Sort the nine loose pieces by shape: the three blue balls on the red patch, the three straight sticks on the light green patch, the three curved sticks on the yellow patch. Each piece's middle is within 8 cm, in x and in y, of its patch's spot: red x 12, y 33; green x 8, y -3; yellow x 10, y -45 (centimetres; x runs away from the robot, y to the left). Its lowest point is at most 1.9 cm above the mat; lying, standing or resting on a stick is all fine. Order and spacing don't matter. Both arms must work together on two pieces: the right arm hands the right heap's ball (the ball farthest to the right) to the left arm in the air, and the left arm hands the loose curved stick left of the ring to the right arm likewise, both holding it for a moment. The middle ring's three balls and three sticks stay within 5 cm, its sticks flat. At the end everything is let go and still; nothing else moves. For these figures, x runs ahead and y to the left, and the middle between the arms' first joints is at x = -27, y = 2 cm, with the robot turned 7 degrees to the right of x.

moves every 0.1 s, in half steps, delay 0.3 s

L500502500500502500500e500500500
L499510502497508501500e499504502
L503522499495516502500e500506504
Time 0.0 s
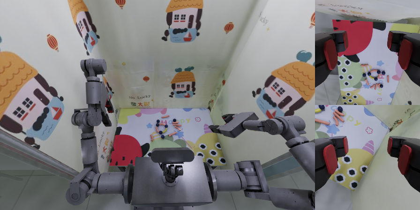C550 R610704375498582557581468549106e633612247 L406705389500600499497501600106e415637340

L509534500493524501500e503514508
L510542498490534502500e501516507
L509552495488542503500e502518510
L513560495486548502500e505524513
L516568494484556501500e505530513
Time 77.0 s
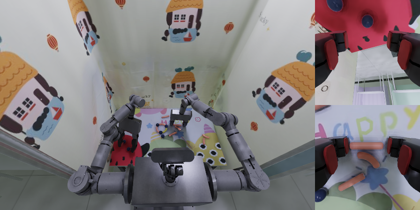C550 R549784424502598521599500489106e587653349 L432769357481586453591497458106e417684352

R499500502
R499502502
R500504500
hold
R499504502
R499504502
R500504500
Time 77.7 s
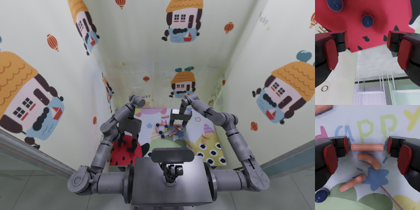C550 R549784425502598521599500489106e587653349 L432769357481586453591497458106e417684352

R499504502
R500500500
R500500500
hold
hold
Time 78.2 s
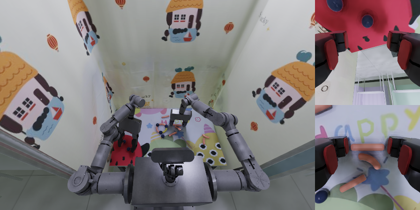C550 R548785424502598521599501488106e586653349 L432769357481586453591497458106e417684352

R500500500500500500460
R500498500500500500460
R500498500500500500460
R500500500500500500460
R500500500500500500460
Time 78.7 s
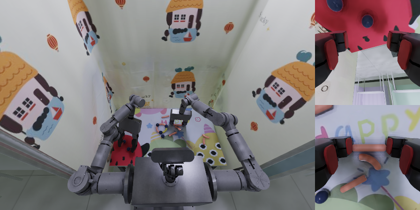C550 R548785425502598521599501488077e586653349 L432769357481586453591497458106e417684352

R500500500500500500460
R500490500500500500460
R500482500
R500464500
R500450500
R500444500
R499444502
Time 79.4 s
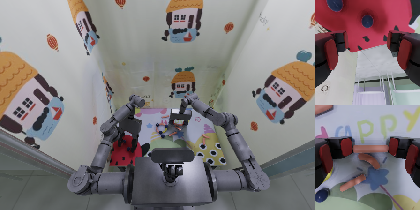C550 R549783424502598521599500489064e586652349 L432769357481586453591497458106e417684352

R500466500
R500490500
hold
hold
hold
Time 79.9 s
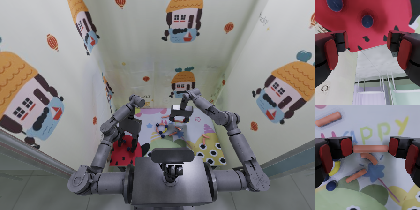C550 R549770425502598522599500488064e587647347 L432769357481586453591497458106e417684352

hold
R493504488497498501490e501496498
R471512453495492502490e502488496
R444518409489484504490e504478491
R424520371484476506490e503472488
R415518342483470507490e505468485
R415510325483466507490e506464483
R425502323484466506490e506468483
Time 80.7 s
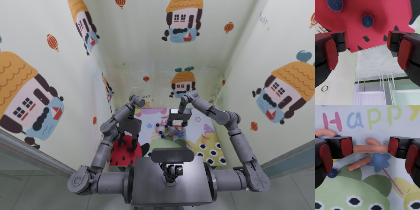C550 R541774411498599515600502497064e587644346 L432769357481586453591497458106e417684352

R439496338486468507490e505472485
R458492369490474506490e506476487
R476494420496484505490e504484491
R491496472499494502490e500494496
hold
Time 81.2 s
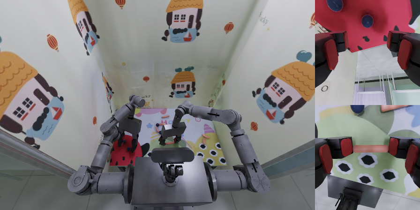C550 R521776367491600499596509525064e589637342 L432769357481586453591497458106e417684352

hold
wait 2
R500512500
R500524500
R500530500
R500530500
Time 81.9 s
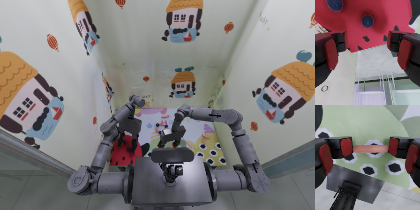C550 R519776360489599497595511530064e589635341 L432769357481586453591497458106e417684352

R500518500
R500510500
R500510500
R500506500500500500540
R500502500500500500540
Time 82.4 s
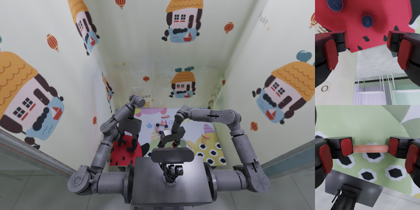C550 R519781361489599498595511529064e588637342 L432769357481586453591497458106e417684352

R500500500500500500540e505510509
R500498500500500500511e505510509
R499492497498500499523
R500486500
R502470501
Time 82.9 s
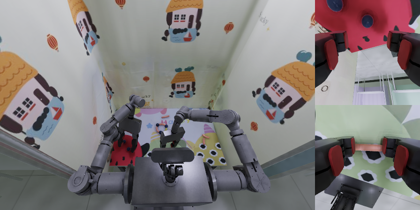C550 R519782361489599498595511530094e588638343 L432769357481586453591497458106e417684352

R500452500
R500446500
R501448503
R501470503
R501490503
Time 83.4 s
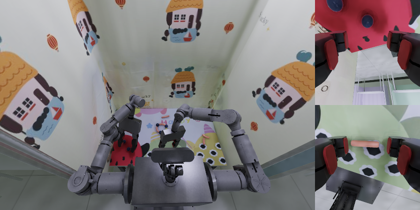C550 R520775360490599496595511530106e589636342 L432769357481586453591497458106e417684352

hold
hold
R506502516503498499500e500500500
R523508555508496497500e497502501
R541512601512492497500e497504501
R555512637517490497500e496506503
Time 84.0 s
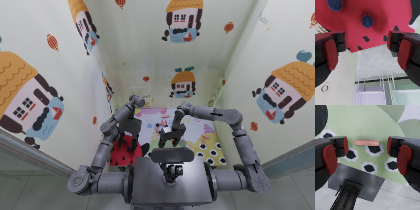C550 R519770360490599497595511530106e590633340 L432769357481586453591497458106e417684352

R561504646519490493500e495508502
R557496627518490495500e495508502
R538496582512492497500e500502500
R517498530e499504502
R505500504
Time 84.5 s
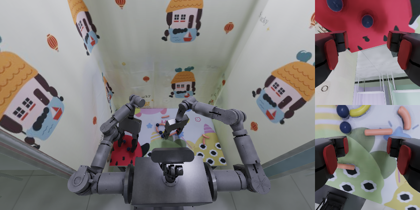C550 R532771391493599510592503538106e589634340 L432769357481586453591497458106e417684352

hold
hold
hold
hold
hold
hold
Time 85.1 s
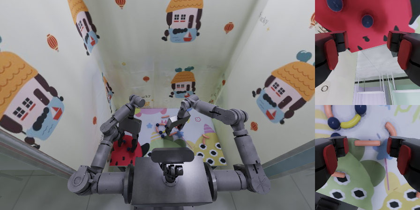C550 R535771398494599513591500541106e589635340 L432769357481586453591497458106e417684352

R499528502e497518512
R497578505e496546531
R496590503e495554533
R499550497e498532519
R499510497
hold
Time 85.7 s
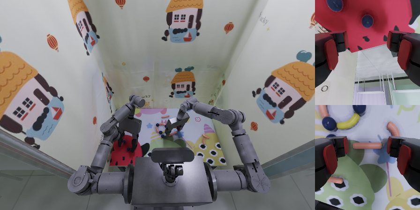C550 R535780399494599514592500540106e589639343 L432769357481586453591497458106e417684352

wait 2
R500502500
R500504500
R499504502
R499504502
hold
R500504500
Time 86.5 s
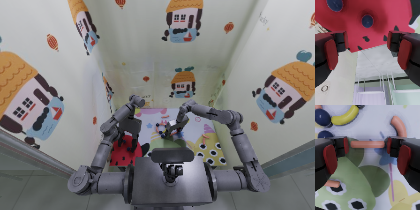C550 R535785398494599513591500541106e589642345 L432769357481586453591497458106e417684352

R500504500
R500500500
hold
R500500500
R501498498
R501496498
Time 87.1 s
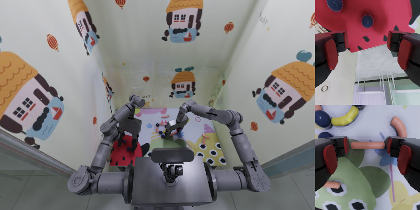C550 R534785398494599513592501540106e589642345 L432769357481586453591497458106e417684352

hold
R500498500500500500460
R500498500500500500460
R500500500500500500460
R500500500500500500460
R500500500500500500460
R500500500500500500460
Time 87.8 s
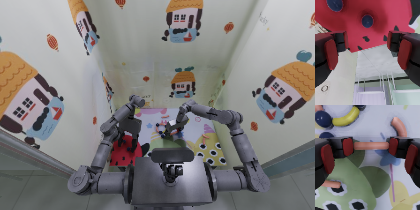C550 R534784398493599513592501540065e589642345 L432769357481586453591497458106e417684352

R498492499500500500460
R500482500
R500464500
R500450500
R500444500
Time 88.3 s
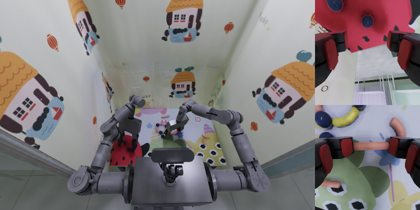C550 R534783398494599514592500540062e589641345 L432769357481586453591497458106e417684352

R500444500
R500466500
R500490500
hold
hold
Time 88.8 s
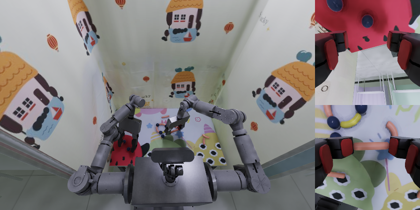C550 R534772397494599513591500541062e590636342 L432769357481586453591497458106e417684352

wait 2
R494508488500498500490e500500500
R478526463503488499490e497502501
R452540433505478498490e495504502
R426540414508470502490e490504502
R417528414507470508490e493502501
R438514440506478507490e497502501
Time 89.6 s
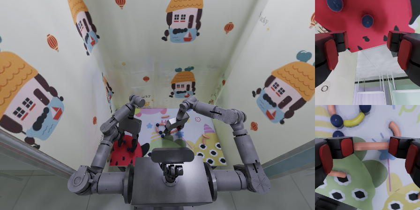C550 R532774393494599515589499545062e591635341 L432769357481586453591497458106e417684352

R472504476503490504490e497502501
R494502495
hold
hold
hold
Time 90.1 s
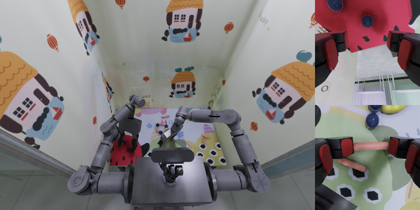C550 R517779377487598517579500561062e589636342 L432769357481586453591497458106e417684352

R500508500
R500518500
R500518500
R500514500
R500506500500500500540
R500502500500500500540
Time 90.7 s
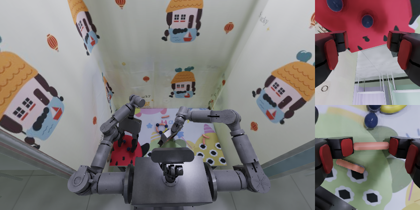C550 R518781378487598517580500560062e589637342 L432769357481586453591497458106e417684352

R500500500500500500540
R500498500500500500513
R498492499500500500523e508504506
R500486500e511502505
R500468500
